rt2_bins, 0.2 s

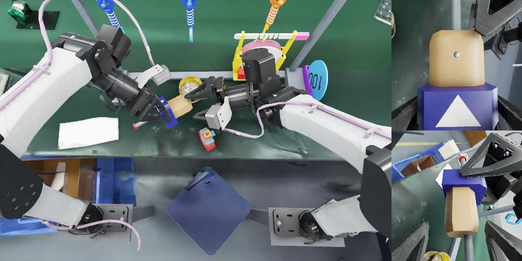R 289 20 182, -9 95 -30, 51 30 81, 61. L 276 103 180, -20 -68 -70, -69 -41 60, 68. Camera 55 3 715, 30 2 -95, 2 -100 -2

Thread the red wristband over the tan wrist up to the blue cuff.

0 127 134 126 127 128 128 82 128 128 128 128 128 128 176
